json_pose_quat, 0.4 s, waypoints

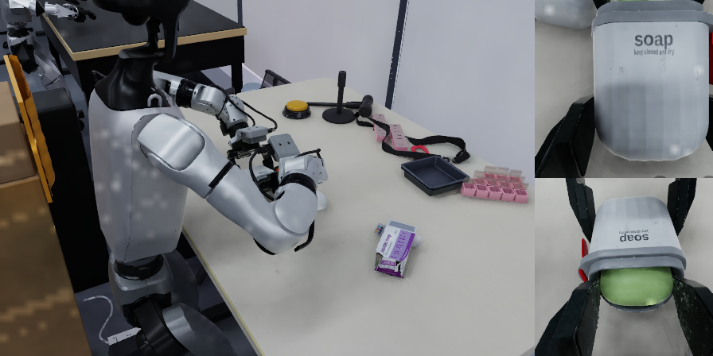R 246 3 56, -3 82 -58, 100 0 -5, 47. L 245 62 33, -1 -70 -71, -100 -1 3, 67. Camera -193 -736 612, 43 73 -53, 86 -50 0
{"right": {"position": [0.246, 0.003, 0.056], "rotation": [0.341, -0.638, -0.618, -0.308], "gripper": 0.047}, "left": {"position": [0.245, 0.062, 0.033], "rotation": [0.275, 0.661, -0.647, 0.261], "gripper": 0.067}}

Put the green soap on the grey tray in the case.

{"right": {"position": [0.243, 0.005, 0.055], "rotation": [0.343, -0.634, -0.622, -0.307], "gripper": 0.010}, "left": {"position": [0.245, 0.063, 0.033], "rotation": [0.275, 0.662, -0.647, 0.259], "gripper": 0.027}}
